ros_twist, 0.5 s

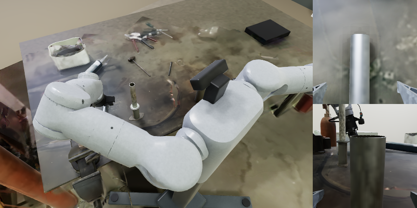R 189 -328 87, 66 75 -1, 75 -66 0, 77. L 512 123 44, 26 -21 -94, -63 -78 0, 64. Camera -96 340 840, 44 -42 -80, -69 -72 0

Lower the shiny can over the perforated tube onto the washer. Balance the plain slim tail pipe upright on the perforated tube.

right_twist: {linear: {x: 0.013, y: 0.013, z: -0.002}, angular: {x: 0.01, y: 0.02, z: 0.00}}
right_gripper: {position: 0.078}
left_twist: {linear: {x: 0.000, y: 0.000, z: 0.000}, angular: {x: 0.00, y: 0.00, z: 0.00}}
left_gripper: {position: 0.063}
